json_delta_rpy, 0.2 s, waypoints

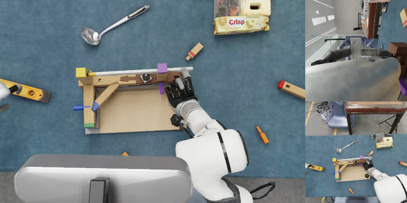R 469 -133 182, 100 4 -1, -1 1 -100, 22, tips 4 99 116, -9 120 146, -17 78 93, -35 75 87, -51 83 81. L 374 367 213, -1 -28 -96, 74 -64 18, 40, tips -1 87 125, 19 123 151, 18 81 75, 34 84 74, 51 87 68. Camera 226 -42 1136, 15 0 -99, 0 -100 0

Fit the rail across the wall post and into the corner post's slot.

{"right": {"position": {"x": 0.0, "y": 14.3, "z": 0.6}, "rotation": {"roll": 0.1, "pitch": -0.2, "yaw": -0.1}, "grip": 0.00, "thumb": {"thumb_x": -0.1, "thumb_y": -0.4, "thumb_z": 0.8}, "index": {"index_x": 0.0, "index_y": -0.1, "index_z": 0.0}, "middle": {"middle_x": -0.1, "middle_y": 0.0, "middle_z": 0.2}, "ring": {"ring_x": 0.0, "ring_y": 0.0, "ring_z": -0.1}, "little": {"little_x": 0.0, "little_y": 0.0, "little_z": -0.1}}, "left": {"position": {"x": -0.2, "y": -0.6, "z": 0.4}, "rotation": {"roll": -0.1, "pitch": 0.0, "yaw": 0.0}, "grip": 0.42, "index": {"index_x": 0.0, "index_y": -0.4, "index_z": -0.1}, "middle": {"middle_x": 0.0, "middle_y": -0.1, "middle_z": 0.1}, "ring": {"ring_x": 0.0, "ring_y": 0.0, "ring_z": -0.1}, "little": {"little_x": -0.1, "little_y": 0.1, "little_z": -0.1}}}
